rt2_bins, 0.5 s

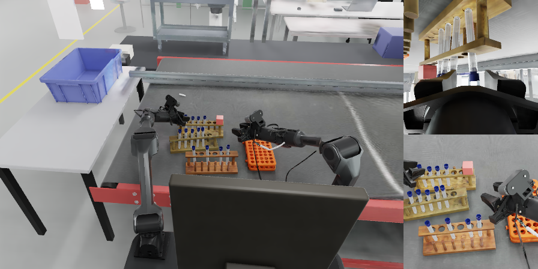R 399 -48 199, 68 66 -31, -69 72 1, 32. L 601 195 122, 57 -70 -43, 78 62 2, 42. Camera -548 135 927, 78 -2 -63, -2 -100 0

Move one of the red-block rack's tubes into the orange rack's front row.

0 128 128 128 128 128 128 154 131 130 128 128 127 132 123
